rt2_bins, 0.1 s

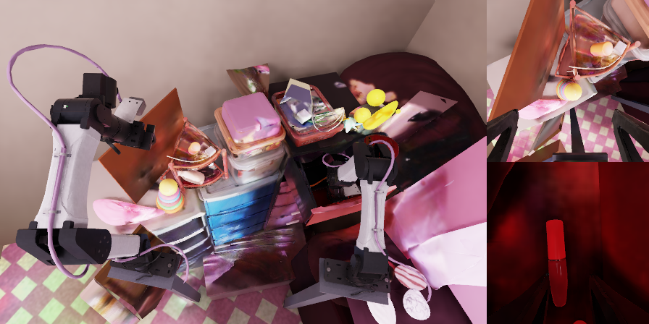R 355 -407 21, 4 -38 -92, -96 -27 7, 37. L 282 347 515, 46 -5 -89, -14 -99 -2, 90. Camera -149 28 1092, 54 1 -84, 6 -100 2

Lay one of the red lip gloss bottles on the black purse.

0 126 128 127 128 129 127 154 128 128 128 128 128 128 0
